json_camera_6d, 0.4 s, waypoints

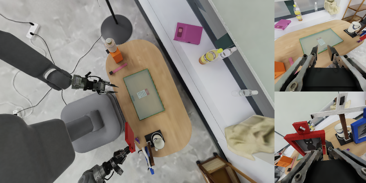R -35 359 626, 80 -50 33, 35 84 42, 14. L -135 -13 632, 82 14 56, -12 99 -7, 31. Camera 841, 0 -6 -100
{"right": {"position": [-0.035, 0.359, 0.626], "rotation": [0.490, 0.216, -0.845, 0.353, 0.837, 0.419], "gripper": 0.014}, "left": {"position": [-0.135, -0.013, 0.632], "rotation": [0.563, 0.013, -0.826, -0.124, 0.990, -0.068], "gripper": 0.031}}

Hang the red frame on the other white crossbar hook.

{"right": {"position": [-0.006, 0.384, 0.619], "rotation": [0.495, 0.207, -0.844, 0.367, 0.831, 0.419], "gripper": 0.000}, "left": {"position": [-0.135, -0.013, 0.632], "rotation": [0.563, 0.013, -0.826, -0.124, 0.990, -0.068], "gripper": 0.032}}
